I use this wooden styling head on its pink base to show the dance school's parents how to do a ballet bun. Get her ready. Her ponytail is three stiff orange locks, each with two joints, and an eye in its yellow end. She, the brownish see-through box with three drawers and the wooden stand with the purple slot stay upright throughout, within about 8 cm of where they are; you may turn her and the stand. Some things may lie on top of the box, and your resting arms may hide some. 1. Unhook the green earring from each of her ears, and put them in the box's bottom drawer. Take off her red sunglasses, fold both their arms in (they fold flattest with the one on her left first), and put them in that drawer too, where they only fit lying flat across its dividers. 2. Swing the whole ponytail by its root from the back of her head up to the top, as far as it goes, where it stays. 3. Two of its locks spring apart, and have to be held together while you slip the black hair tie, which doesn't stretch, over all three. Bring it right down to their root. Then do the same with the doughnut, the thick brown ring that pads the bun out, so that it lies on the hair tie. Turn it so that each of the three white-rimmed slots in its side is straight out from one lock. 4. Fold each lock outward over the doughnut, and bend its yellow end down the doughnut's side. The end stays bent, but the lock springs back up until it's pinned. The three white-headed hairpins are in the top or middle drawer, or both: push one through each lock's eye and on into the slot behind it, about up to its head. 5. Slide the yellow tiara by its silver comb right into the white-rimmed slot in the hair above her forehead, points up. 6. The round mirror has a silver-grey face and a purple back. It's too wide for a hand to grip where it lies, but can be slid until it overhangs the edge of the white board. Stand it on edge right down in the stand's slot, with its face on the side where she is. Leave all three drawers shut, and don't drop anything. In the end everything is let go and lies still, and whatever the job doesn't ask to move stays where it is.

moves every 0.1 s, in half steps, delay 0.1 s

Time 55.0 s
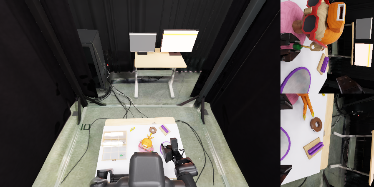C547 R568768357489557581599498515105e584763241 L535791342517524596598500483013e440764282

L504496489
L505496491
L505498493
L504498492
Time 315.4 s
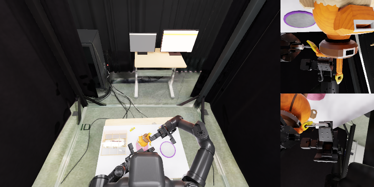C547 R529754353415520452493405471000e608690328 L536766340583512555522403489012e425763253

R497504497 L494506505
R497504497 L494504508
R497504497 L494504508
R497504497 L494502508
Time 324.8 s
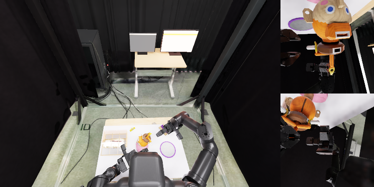C547 R542745359415520452493405471000e611688326 L522764336583513555522403489026e412754248

R503500500 L496502493
L496502495
hold
hold
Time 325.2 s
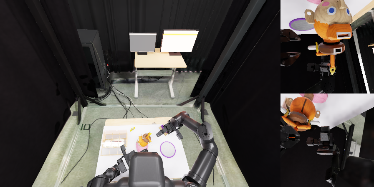C547 R542745359415521452493405471000e611688326 L521764335583513555522403489026e411753247

hold
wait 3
L490496501508510509508
L479494502517520520508
L471490509522522523514
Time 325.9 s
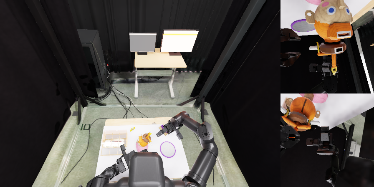C547 R543745359415521452493405471000e611689326 L520764335585515551526405485030e408752249

L472490508522522523510
L474490506522524523514
L472490508521524522510
L472492510519524523514
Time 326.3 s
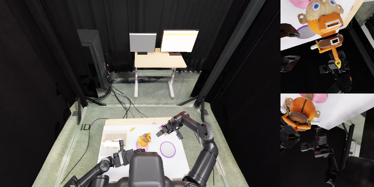C547 R543745359415521452493405471000e611689326 L514762335589522539537414465045e400744259

L474494509521524524510
L473492512522522523514
L475494513521522524509
L479494515521524524513
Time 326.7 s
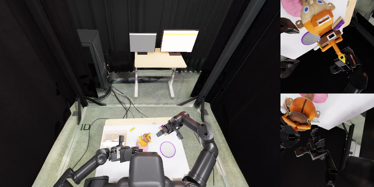C547 R543745359415521452493405471000e611689326 L509761337591532527542427447060e395738268

L480494517522524523510
L483496520519524523510
L484496521519522523506
L488496523522522523500
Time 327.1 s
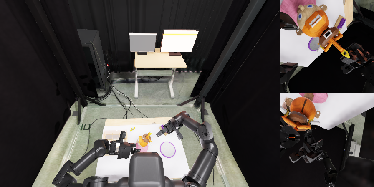C547 R543745359415521452493405471000e611689326 L505760339588544517543443430073e395734278

L490498522521524524500
L493496526519524523500
L495496531521524522500
L498498528518522521500
